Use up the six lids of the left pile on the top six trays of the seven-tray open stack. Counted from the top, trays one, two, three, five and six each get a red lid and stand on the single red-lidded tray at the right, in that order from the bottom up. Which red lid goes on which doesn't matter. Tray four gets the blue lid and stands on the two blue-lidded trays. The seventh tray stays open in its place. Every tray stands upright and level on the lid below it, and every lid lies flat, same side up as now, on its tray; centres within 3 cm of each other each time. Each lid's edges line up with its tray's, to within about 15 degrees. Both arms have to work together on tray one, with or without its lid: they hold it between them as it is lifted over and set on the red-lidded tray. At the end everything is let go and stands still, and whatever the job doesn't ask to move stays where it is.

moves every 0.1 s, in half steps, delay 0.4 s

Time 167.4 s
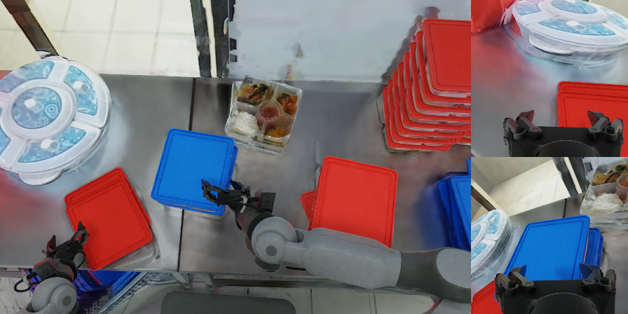C565 R484759349455559567586547517087e605702275 L373799326473561574587483546088e354711202

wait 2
R474498502504492498500e487500513
R406492503518472495500e455506544
R325488492531448492500e414510577
R272494458539432489500e381514594
R262500428541430487500e364512589
R293512414533438485500e373508572
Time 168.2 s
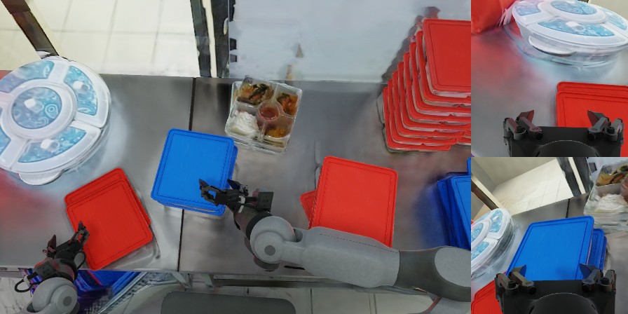C565 R479758350452557567586546523087e602702278 L373799326473561575587483546088e354711202

R362512430521458490500e409504545
R439506467510482495500e457502519
R485506491
hold
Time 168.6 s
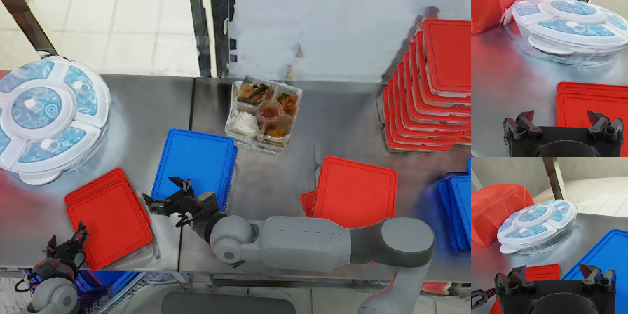C565 R439757341429545554568526568087e584704292 L373799326473561575587483546088e354711202

hold
hold
hold
hold
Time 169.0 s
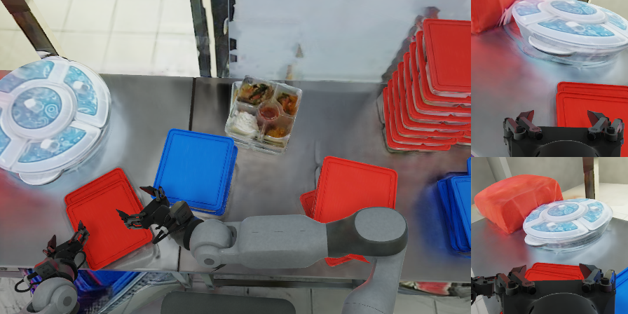C565 R426758335423544547559519578087e574705297 L373799326473561575587483546088e354711202

R500514500500500500460 L500502500500500500460
R502526500500500500460 L500504500500500500460
R502534498498500500460 L498506500500500500460
R500530498498500500472 L498506500500500500476
R500530500500500500484 L498506500500500500488
R500530498500500500493 L498506500
R500534498 L498508500
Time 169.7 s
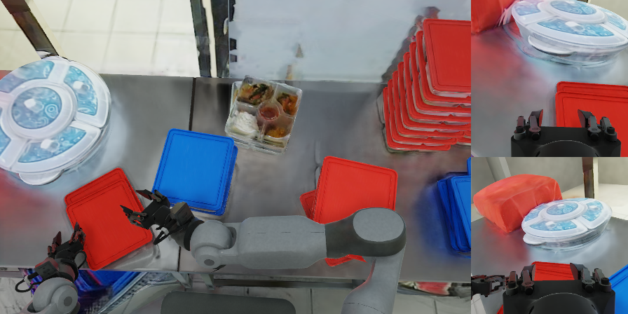C565 R426761335424544547559519578052e573706297 L374799326473561575587483546053e354711202

R500530498 L498508500
R500530498 L498506500
R500530498 L498506500
R500532498 L498506500
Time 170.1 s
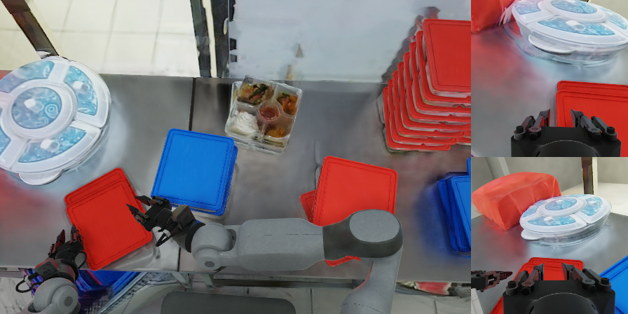C565 R426766335424544547559519578031e573709296 L374800326473561575587483546035e354711202

R500530498 L498506500
R500532498 L498506500
R500532498 L498506500
R500532498 L498506500
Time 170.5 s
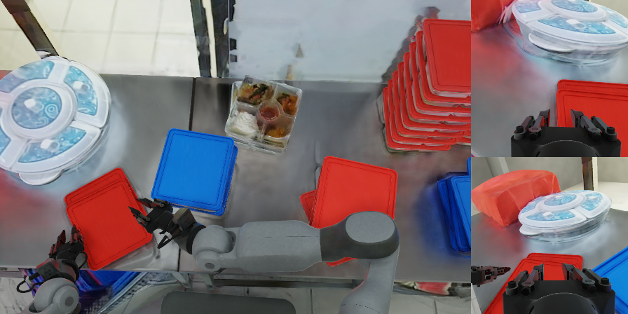C565 R426772335424544547559519578031e572712296 L374801326473561575587483546035e354712203

R500530498 L498506500
R500530498e499524492 L498506500
R500532498e499526490 L498506500
R500532498 L498506500
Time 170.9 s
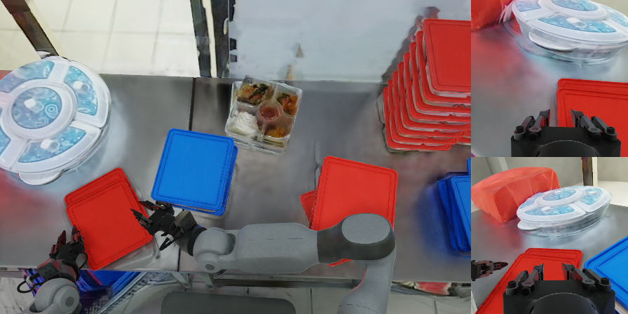C565 R426778335424544547559519578031e571715295 L374802326473561575587483546035e354712203

R500528500 L498508500
R500530498 L498508498
R500530498 L498508498
R500532498 L500506500
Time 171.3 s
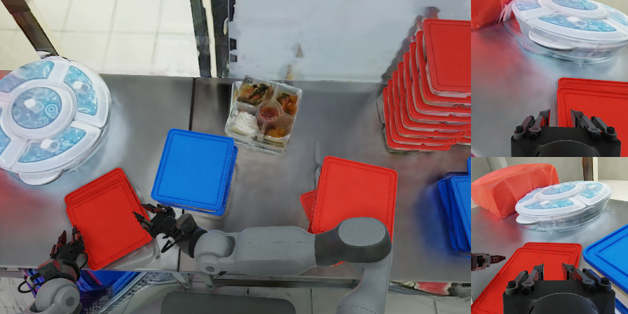C565 R426784335424544547559519578031e570719294 L374803326473561575587483546035e354713203

R498530498 L498506500
R500530498 L498506500
R500530496 L498508498
R500532498 L498506500
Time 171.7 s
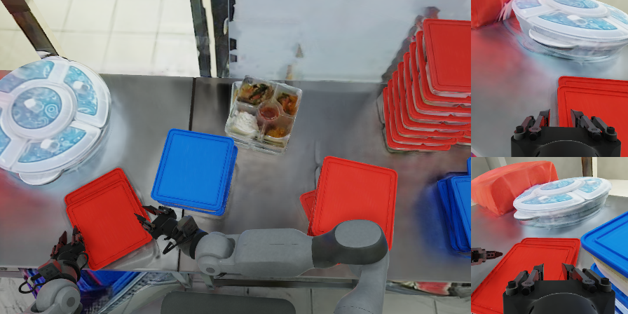C565 R426789335424544547559519578031e569721294 L374804326473561575587483546035e354713203

R498530498e497526488 L498506500
R500530498e499526488 L498506500
R500530498 L498508498
R500530500 L498508498
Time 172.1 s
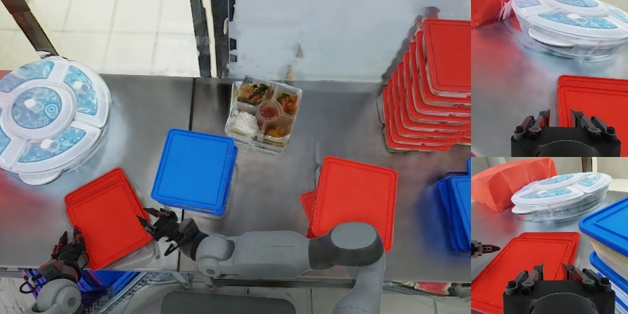C565 R426795335424544547559519578031e568724293 L374805326473561575587483546035e354714204

R500530498 L498506500
R500528498 L498506500
R500526498 L498506500
R498524496 L500512500
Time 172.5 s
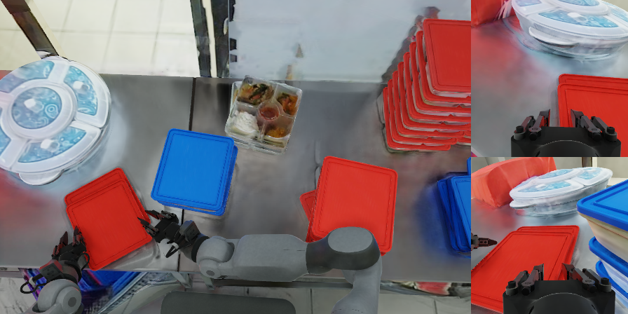C565 R426801335424544547559519578031e567728291 L374806326473561575587483546035e354714204

R496522496e497522488 L502518502
R489516493e493524489 L508516505e513530491
R483508491 L513512507e517536489
R479502490 L515506507
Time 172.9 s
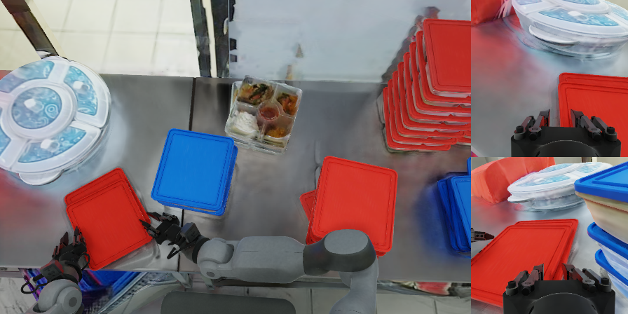C565 R426806335424544547560519578031e566731290 L374807326473561575587483546035e355715204

R479500492 L515504507
R481500493 L516502505
R482500495 L518502503e519532482
R485492493e497512492 L516494501e520526476
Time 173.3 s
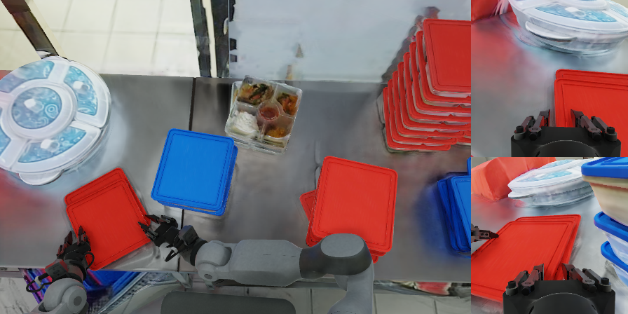C565 R424809334424544547559519578031e564734289 L376809328473560575587483546035e357721203

R489484489e503510492 L516488499
R493444489 L520446502
R495404492 L521408506
R500378502500500506500 L527386518504508498500
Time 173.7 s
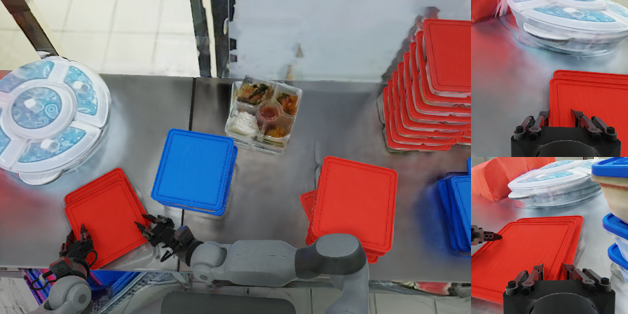C565 R422809335425544548560518578031e562735289 L377809329471560574587484547036e359724202

R506380504 L534390519502508498500
R508382503500500504500 L535394517502508498500
R508380505502502504500 L536390521504508500500
R515382507502502504500 L542396525502510500500
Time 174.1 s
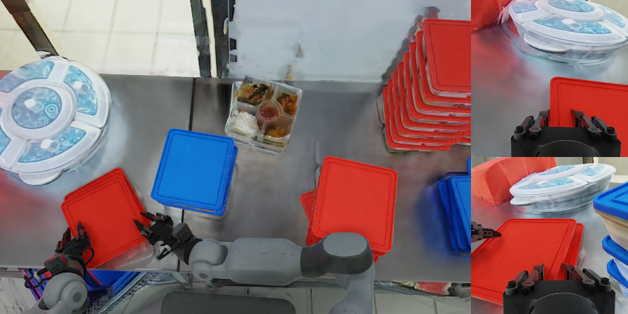C565 R423799334425546548561519577031e566732289 L378798329471561574587484547036e358721200

R523388510500504504500 L551398532502512498500
R540400521500508502500 L566410547504514498500
R552414526500512500500 L579422558504516498500
R556424530500514500500 L587432557502518500500
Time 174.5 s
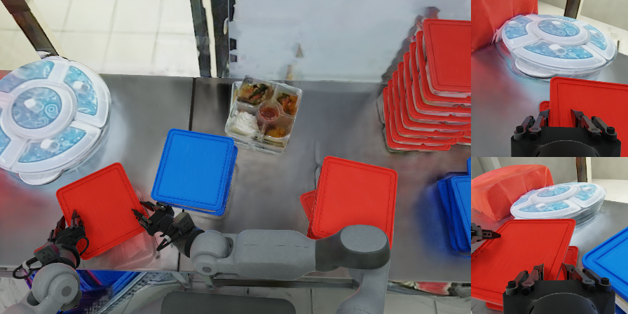C565 R427778336426545550563519575031e572724291 L382777332473561574588484545036e356716201

R554424528500512502500 L585434556500520500500
R554424526498512500500 L585438556500520500500
R554422526498512500500 L583436558502518500500
R550418526500512502500 L581438556500518502500
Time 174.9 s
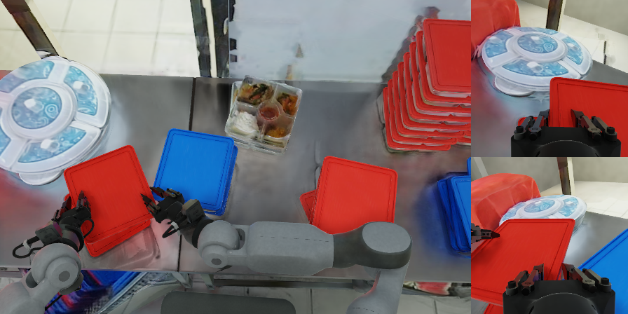C565 R438762343432547557570519569031e579716291 L392761341478560577591483539036e351708215

R550420526500512502500 L583438556500520500500
R533444517500508502500 L563458541502516500500e526440552
R515466507500504502500 L546480527502510500500
R506482500500502502500 L537496515500508498500
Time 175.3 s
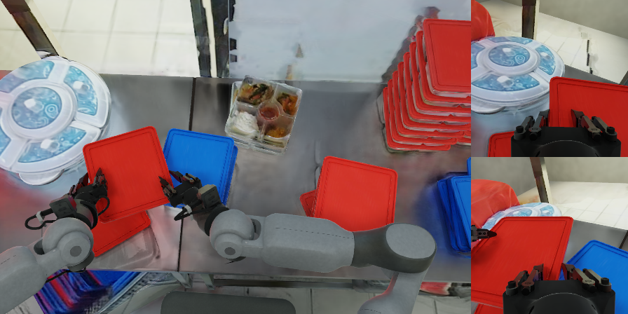C565 R452750350441550563578518559032e587709289 L406748353486561578594483530036e349679239

R506480502500502502500 L537492517500508498500
R506482502 L537492515500508498500
R506488502500500502500 L537494517502510498500
R508494501498502502500 L539502517500510498500
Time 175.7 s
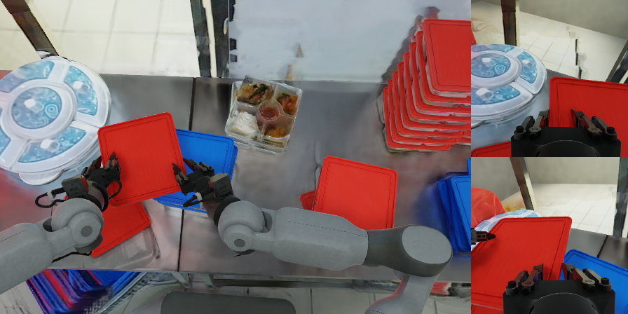C565 R461743355446551567583518553032e591705288 L415742361491560579596484523036e355664250

R508498503498502502500 L539504517500508498500
R508496505500502502500 L540502519500508498500
R506498504500502502500 L537502517500508498500
R506500504498502502500 L537502517502508500500
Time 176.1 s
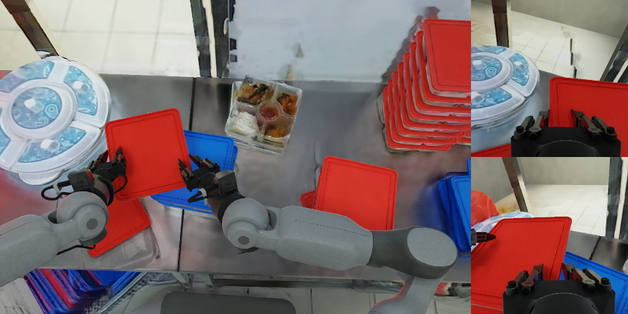C565 R465742357449551569585517550032e592704287 L420741364494560580596483520036e357661255

R508502503498502502500 L539504517502510498500
R510502505498502502500 L541504517500510498500
R508500505500502502500 L541504517500508498500
R506500504500502502500 L539502517500508498500
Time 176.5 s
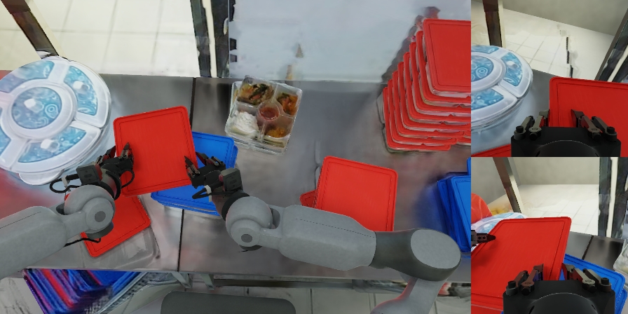C565 R468742360451552571587517547032e594704286 L424742368495560580597484518036e361658260

R506502504498502502500 L539504515500510498500
R508502503498502502500 L541502517500510500500
R510502505498504502500 L543504517500510500500
R510502505 L543502517502508498500
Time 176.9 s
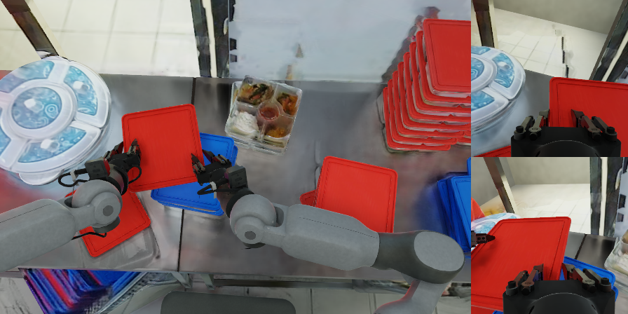C565 R473744362454552572588517544032e595704285 L428744371498560580597483515036e364657266

R506502504498502502500 L539504515500508498500
R506502506498502502500 L541504515500510498500
R506502506500502502500 L541504517500508498500
R508500505500504502500 L541504517500508498500
